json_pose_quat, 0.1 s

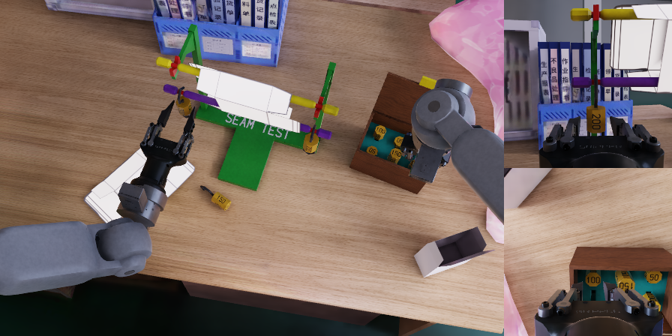R 620 -242 86, 20 -9 -98, 20 98 -5, 29. L 596 247 167, 100 -10 0, -10 -100 0, 44. Camera 92 -6 1163, 38 8 -92, 21 -98 0
{"right": {"position": [0.620, -0.242, 0.086], "rotation": [0.104, 0.096, 0.989, -0.037], "gripper": 0.029}, "left": {"position": [0.596, 0.247, 0.167], "rotation": [0.035, 0.706, -0.034, 0.706], "gripper": 0.044}}

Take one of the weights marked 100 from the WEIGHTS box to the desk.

{"right": {"position": [0.620, -0.243, 0.080], "rotation": [0.103, 0.097, 0.989, -0.037], "gripper": 0.028}, "left": {"rotation": [0.035, 0.706, -0.035, 0.706]}}
